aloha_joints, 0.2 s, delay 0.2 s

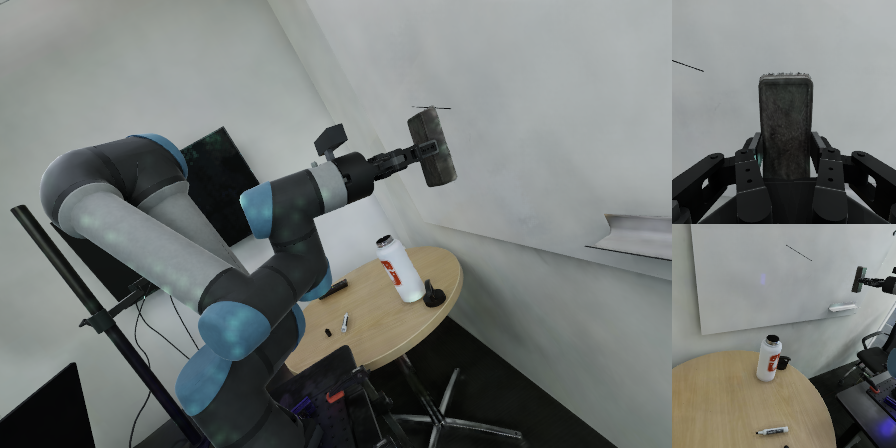R joints -278 -97 145 -212 -40 -14, 263 -430 480, 67 -72 -18, -73 -68 3, 42. Camera -299 -545 546, 85 49 -18, 35 -79 -50
[-4.859, -1.699, 2.539, -3.698, -0.700, -0.245, 0.49]

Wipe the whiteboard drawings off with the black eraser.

[-4.986, -1.782, 2.662, -3.641, -0.538, -0.336, 0.03]
